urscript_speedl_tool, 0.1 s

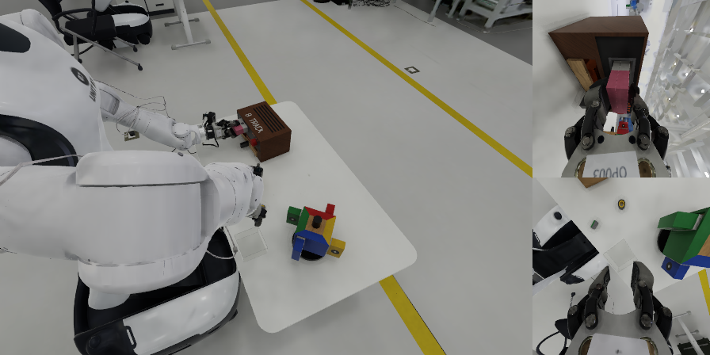R -46 678 390, 7 95 30, 98 0 -21, 38. L -131 768 900, 92 10 39, 9 -100 4, 28. Camera 865, 0 78 62, 100 0 0

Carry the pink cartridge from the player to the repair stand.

speedl(in_tool([0.000, 0.000, 0.000, 0.00, 0.00, 0.00]), a=5) # right
rq_move(175) # right
speedl(in_tool([-0.003, -0.002, -0.028, 0.00, 0.00, 0.00]), a=5) # left
rq_move(230) # left
